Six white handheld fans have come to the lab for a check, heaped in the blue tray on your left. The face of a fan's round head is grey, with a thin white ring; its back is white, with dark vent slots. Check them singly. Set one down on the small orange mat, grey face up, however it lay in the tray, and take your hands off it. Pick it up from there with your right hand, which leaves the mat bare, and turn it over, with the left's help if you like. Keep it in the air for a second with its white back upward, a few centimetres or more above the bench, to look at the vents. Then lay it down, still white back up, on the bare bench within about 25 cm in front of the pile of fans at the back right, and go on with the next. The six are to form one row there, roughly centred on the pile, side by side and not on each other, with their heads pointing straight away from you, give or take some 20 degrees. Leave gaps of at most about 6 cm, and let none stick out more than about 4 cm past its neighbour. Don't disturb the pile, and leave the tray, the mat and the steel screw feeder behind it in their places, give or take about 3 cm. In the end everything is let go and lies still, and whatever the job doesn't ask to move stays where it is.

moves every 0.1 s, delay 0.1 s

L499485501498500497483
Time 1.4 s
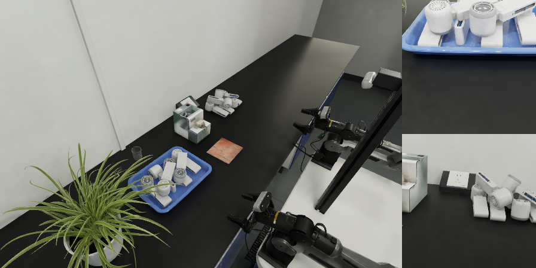C540 R620663484417505556554485583097 L531681367421528554558505582097

L498470501497500495483
L492451505495500493492
L487437508495500493500
L480436513495500492500
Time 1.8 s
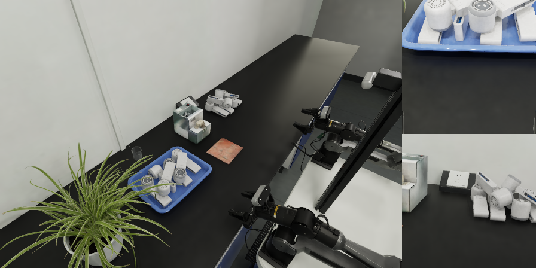C540 R620663484417505556554485583097 L530671368424539552558505581081

L476440517495500491500
L473448519496501492500
L472454520496500492500
L473461521497501494500
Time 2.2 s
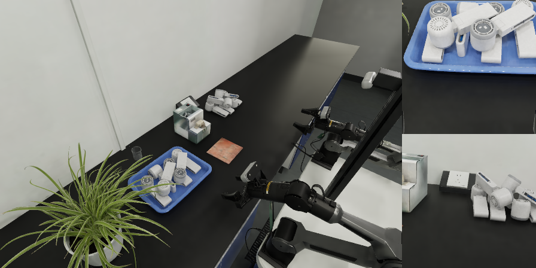C540 R620663484417505556554485583097 L522655373429551549559505580081

L473464521499500494500
L474468522499501495500
L474471523499501495500
L474474525499501495500
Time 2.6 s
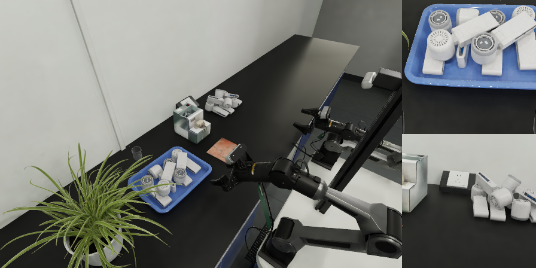C540 R620663484417505556554485583097 L513647379434558547560504580081

L473477526499501494500
L473479527499501495500
L472481526499501495500
L473485527499500495500
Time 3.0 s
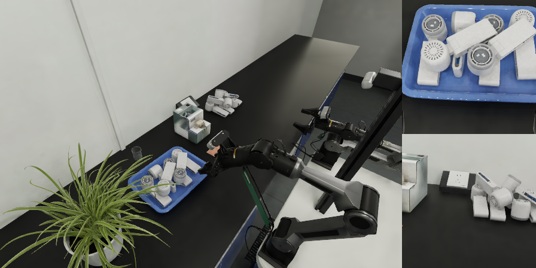C540 R620663484417505556554485583097 L503645388440567544562503579081

L474485526499500496500
L475487526499500496500
L477488524499501496500
L485487517
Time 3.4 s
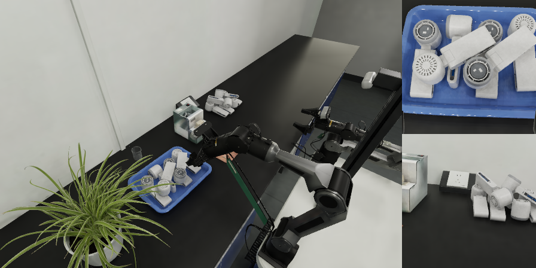C540 R620663484417505556554485583097 L493645396446573541562502578081

L489487514501500499500
L492486513501500500500
L493485512502500500500
L494484509502500500500
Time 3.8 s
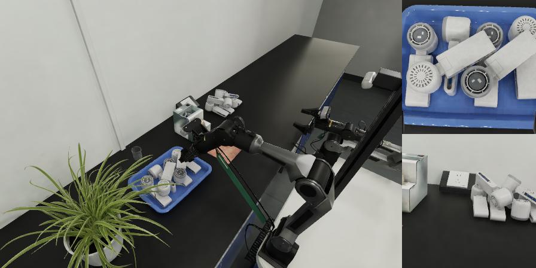C540 R620663484417505556554485583097 L488648401449576540563501578081

L497482506
L499481504
L500481504503500502500
L499481505
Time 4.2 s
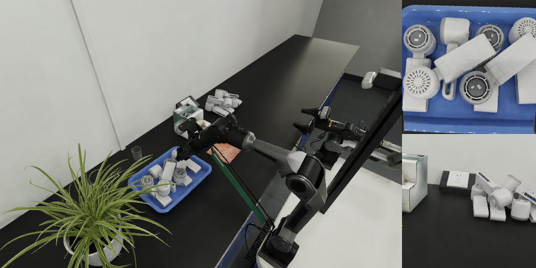C540 R620663484417505556554485583097 L485649403450578539563501578081

L499481505502500501500
L500481505
L503480503503500502500
L505478500503500503500
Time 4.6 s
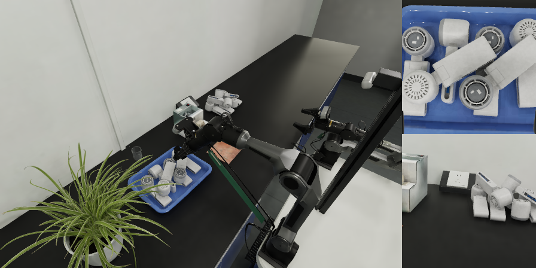C540 R620663484417505556554485583097 L483651405452579538563501578081

L506477499504500503500
L506476499504500503500
L506476499504500503500
L506476499504500503500
L506480499503499503500
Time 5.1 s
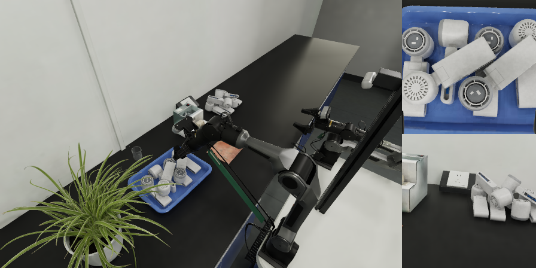C540 R620663484417505556554485583097 L484648405451578539563501578081

L504485499503500502500
L503492500
L500497499
hold
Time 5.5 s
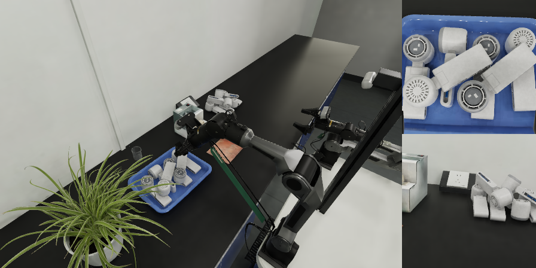C540 R620663484417505556554485583097 L485645405450577540563500578081

hold
hold
hold
hold
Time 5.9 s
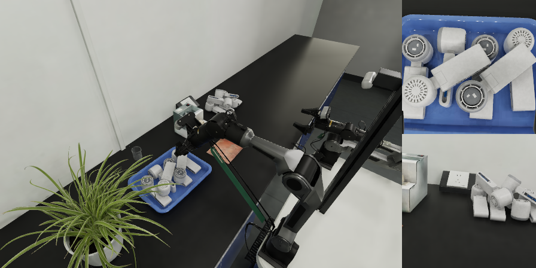C540 R620663484417505556554485583097 L485645405450577541563500578081

hold
L498504499501495498500
L497508498503490496500
L495512496505484493500
L493517495505480491500
L492521495505479491500
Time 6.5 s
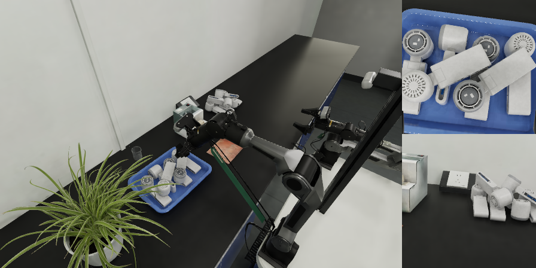C540 R620663484417505556554485583097 L484646404449578537549490587081

L492524495505478491500
L493524495505478491500
L492523496505478492500
L492522496505478493500
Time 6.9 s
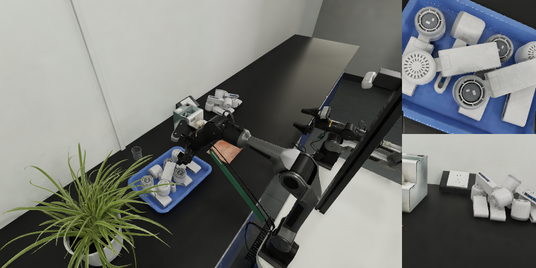C540 R620663484417505556554485583097 L482651403449580531527481594081

L492522495505478494500
L492521495505478494500
L492521495505478495500
L493521494505478495500
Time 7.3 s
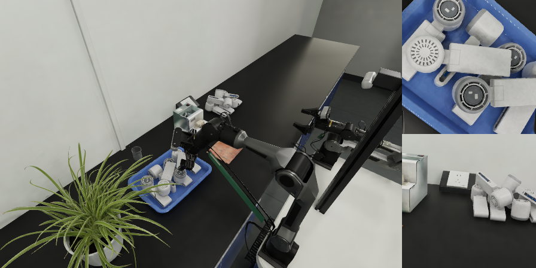C540 R620663484417505556554485583097 L480656402448582524501473596081

L493521494505478495500
L493521494505478496500
L493521493505478497500
L494521493505477497500
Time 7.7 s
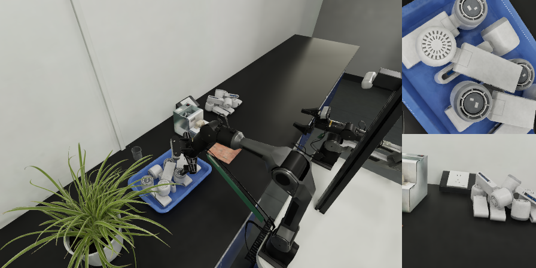C540 R620663484417505556554485583097 L478661401447583518476465590081

L494520492505477497500
L494520492505478498500
L494519492504480498500
L496516493502485499500
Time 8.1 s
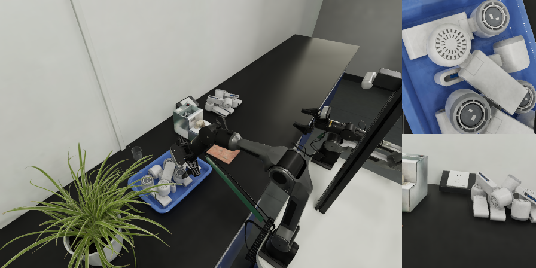C540 R620663484417505556554485583097 L477665399446583512452458577081

L497514493501487500500
L497513493500488500500
L497514493500487500500
L497512493499491500500
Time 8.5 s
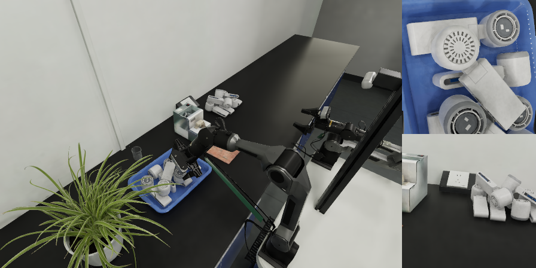C540 R620663484417505556554485583097 L475667399445583508441454567081

L498512493499491500500
L498513492499490500500
L498512492498492500500
L499510493497496500500
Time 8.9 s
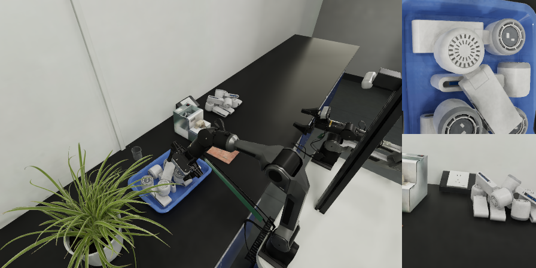C540 R620663484417505556554485583097 L475669398445583506434452558081

L500508494495499501500
L500507494495500501500
L500506493495500501500
L500506493495501500500
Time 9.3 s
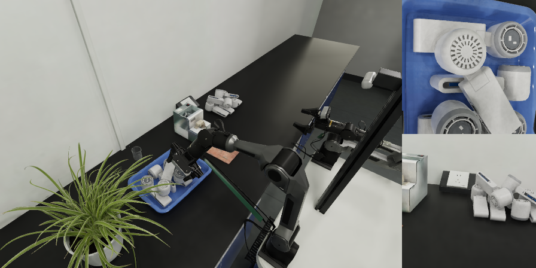C540 R620663484417505556554485583097 L475670398445583505433452557081

L500505494496501500500
L500503496497500500500
L500503497
L500501499
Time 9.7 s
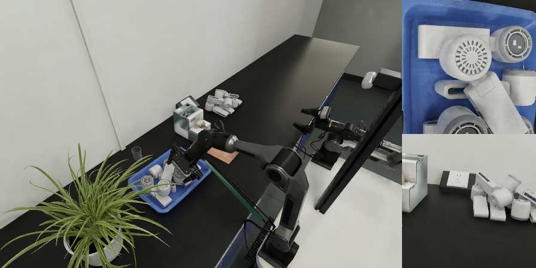C540 R620663484417505556554485583097 L474671397444583503434453559081

hold
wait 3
L494507499498500497500
L487513500496500495500
L481520501495500493500
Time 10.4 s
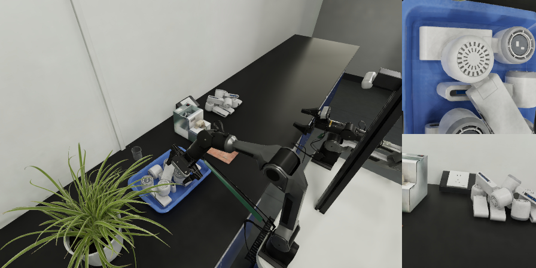C540 R620663484417505556554485583097 L472674398447585500433458560081

L478524500494499491500
L478525498495499491500
L480524497496500491500
L483521497497500493500
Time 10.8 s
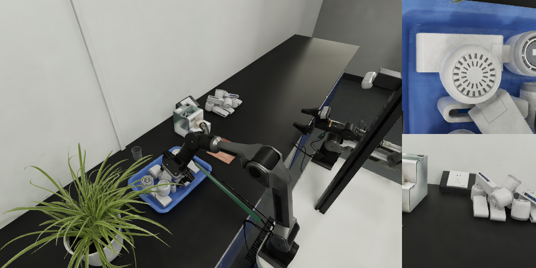C540 R620663484417505556554485583097 L466683398454589495429467562081

L485517497499500495500
L488514497
L489512497
L490509499
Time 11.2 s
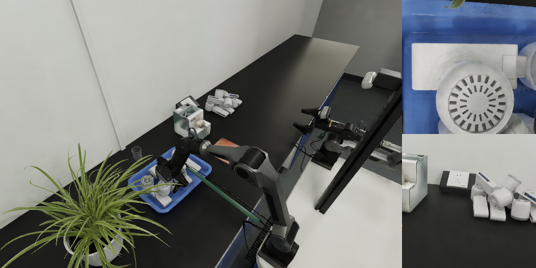C540 R620663484417505556554485583097 L462692397460591491427474563081

L489505501503500503500
L490503501503500503500
L491502500503500502500
L494500498502500502460
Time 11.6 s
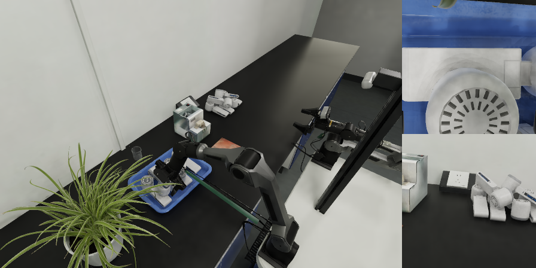C540 R620663484417505556554485583097 L460696398459591493428473564073

L495497497502500502460
L497494498502500502460
L497493498502500501460
L497493498502500501460
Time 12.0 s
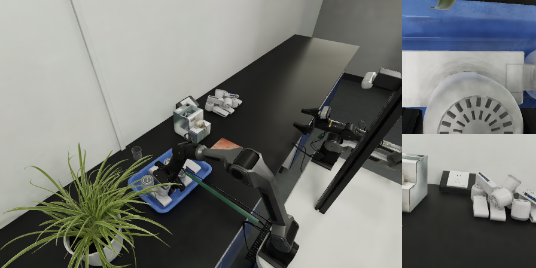C540 R620663484417505556554485583097 L460697397459591493428472564057

L497493498501500502460
L499479497501499501490
L501464496
L502456497
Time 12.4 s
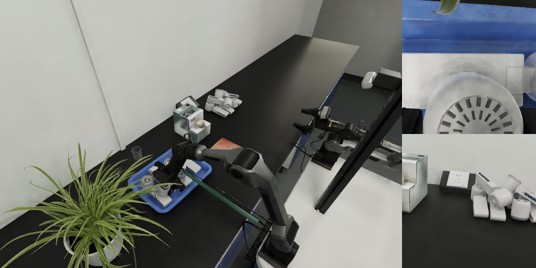C540 R620663484417505556554485583097 L459695396459591492428473563057

L503451500
L503465501
L503479501
L503488501
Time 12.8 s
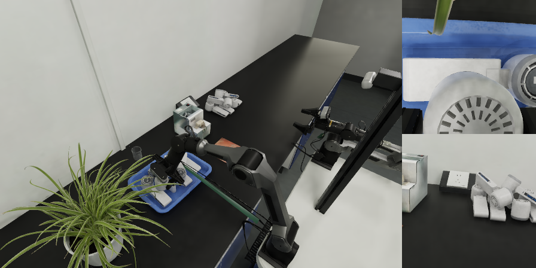C540 R620663484417505556554485583097 L459685396458591493428472563057

L502491502
L502490502
L502490502
L502492502
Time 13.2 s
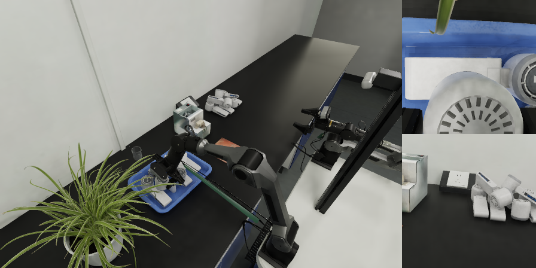C540 R620663484417505556554485583097 L459684396459591493427472563057

L501494502
L500496501
hold
hold
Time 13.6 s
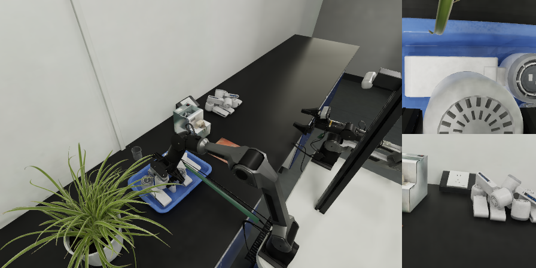C540 R620663484417505556554485583097 L459682396459591493427472563057

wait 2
L504496509501504498490
L508492518503508497490
L508492519504508497490
L508495519503507498490
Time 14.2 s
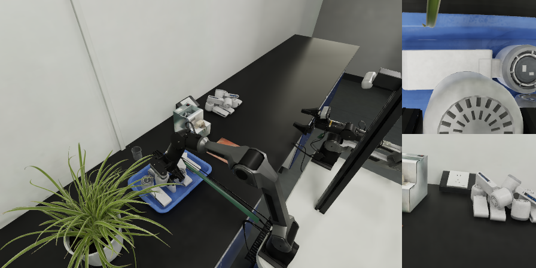C540 R620663484417505556554485583097 L460680399460592498430471566057

L508496516503506498490
L507495515503506499490
L507495515503506499490
L507494515503506499490
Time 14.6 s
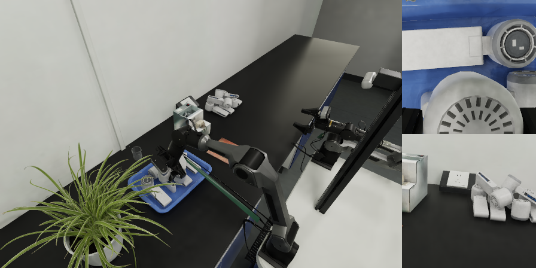C540 R620663484417505556554485583097 L463678404462592503434471569057

L511490523505510498490
L516487531506513497490
R497492503497500495460 L522487536508516496490
R493484505493501490460 L526489539508517496490
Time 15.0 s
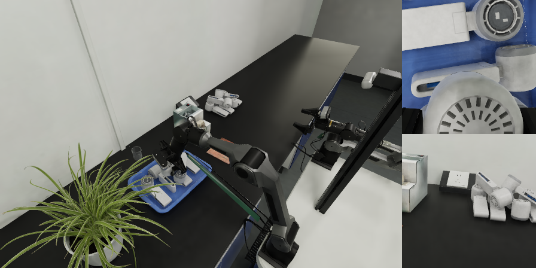C540 R620665484417508555554485583082 L466675411465593511442469575057

R485473507489500488460 L528492538508518495490
R479459508487499490476 L530493537508518495490
R471458504483498495489 L532494536509518494490
R467462501480498499500 L533495536509518494490
